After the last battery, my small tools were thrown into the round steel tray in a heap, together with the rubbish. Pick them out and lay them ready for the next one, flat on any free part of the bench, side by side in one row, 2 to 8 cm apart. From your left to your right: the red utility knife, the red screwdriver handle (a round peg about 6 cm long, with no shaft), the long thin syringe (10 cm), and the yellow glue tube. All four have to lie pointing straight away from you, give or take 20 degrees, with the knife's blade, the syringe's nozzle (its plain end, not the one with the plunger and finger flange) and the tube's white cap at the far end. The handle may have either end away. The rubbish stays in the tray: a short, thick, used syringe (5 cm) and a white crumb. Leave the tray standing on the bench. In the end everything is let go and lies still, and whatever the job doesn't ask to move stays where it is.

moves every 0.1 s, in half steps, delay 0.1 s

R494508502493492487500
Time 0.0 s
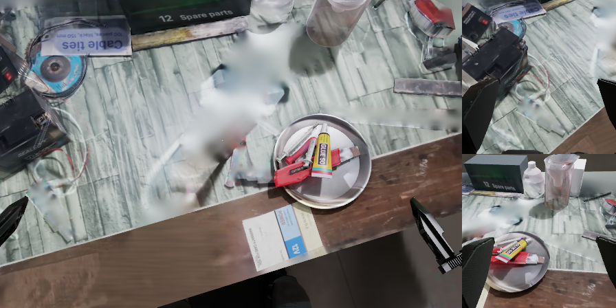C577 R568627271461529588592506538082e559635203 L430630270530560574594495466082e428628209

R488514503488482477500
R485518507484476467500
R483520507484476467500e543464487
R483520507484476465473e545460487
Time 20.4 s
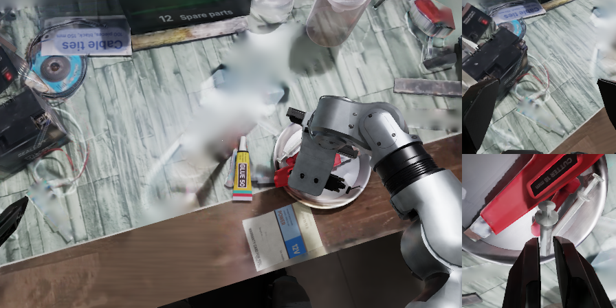C577 R535667294503599510406500535010e556606252 L430630270530560574594495466082e428628209

R511500489500512498491
R522498477500524498491
R526498472502536498491
R520498469504540498491
R518498471508542499491
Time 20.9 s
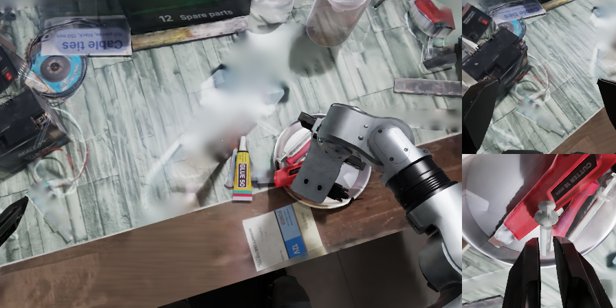C577 R540667290507599510413502549010e561607249 L430630270530560574594495466082e428628209

R518496473510542497491
R518496477510542497491
R520498477512542495491
R523500480515542493491
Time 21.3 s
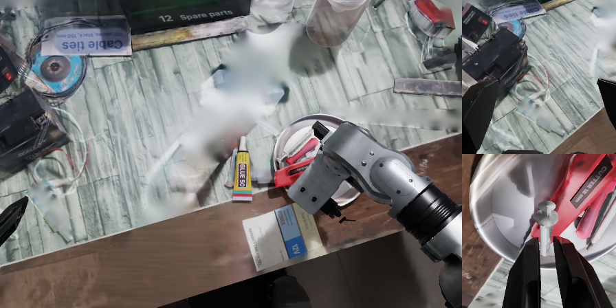C577 R543667285512599511428500570010e566608244 L430630270530560574594495466082e428628209

R523502480515542491491
R521510483515538491491e505504490
R521516485515534491491e500504496
R515518487509522491491
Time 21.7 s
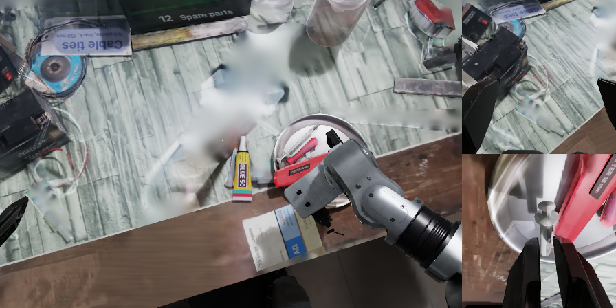C577 R547667282519597515447497585010e568610241 L430630270530560574594495466082e428628209

R511520491504512494491
R506522494502504496491
R504522494502504496491
R504522496
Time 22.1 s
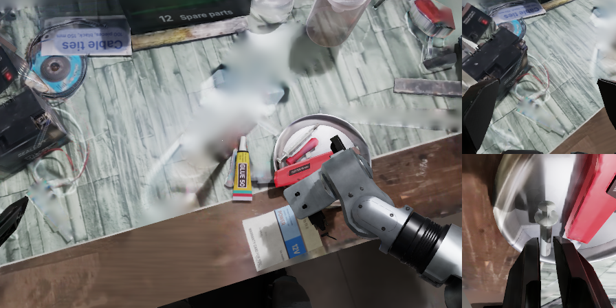C577 R548670281523596516454496589010e567611241 L430630270530560574594495466082e428628209

R504520496e496500504
R504518498e498496506
R502518494
R505520492
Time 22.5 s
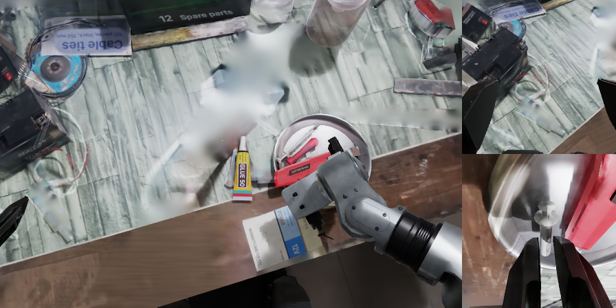C577 R548672281524596517455496589010e567611241 L430630270530560574594495466082e428628209

R500514496500500500514
R500510494500498500509
R500508494498498500505
R500508494
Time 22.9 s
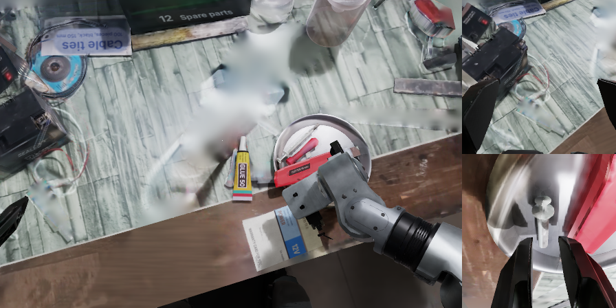C577 R548673281524596517455495589019e566612241 L430630270530560574594495466082e428628209

R502506494
R502506496
R500506496
R500504498
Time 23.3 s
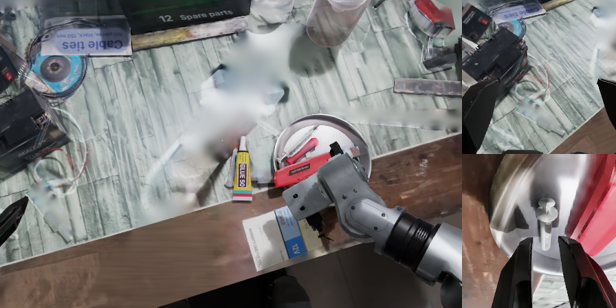C577 R548674280524596516455496589019e566612241 L430630270530560574594495466082e428628209

hold
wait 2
R500486500
R500474500
R494454504502502502500
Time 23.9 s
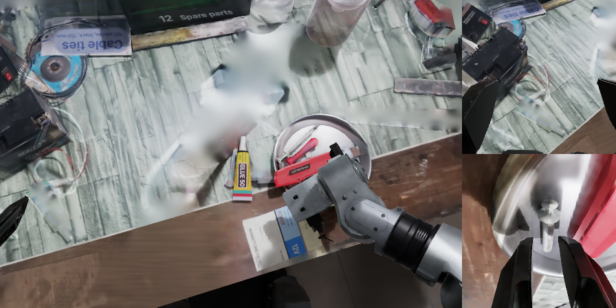C577 R548674280524596516454497589019e567611241 L430630270530560574594495466082e428628209

R487440509504504504500
R469444514505510510528
R455454517507512515528
R448470521509516515515e478486529
